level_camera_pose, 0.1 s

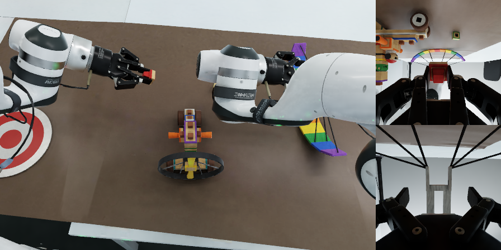R 356 680 546, 97 25 7, -7 0 100, 87. L -122 683 551, 87 49 1, -1 -1 100, 31. Camera 859, -1 87 49, 100 1 0
R589670387597525507493500600087 L469671388587549501499499600031

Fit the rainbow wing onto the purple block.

R593671387596526507493500600088 L469671388587549501499499600001
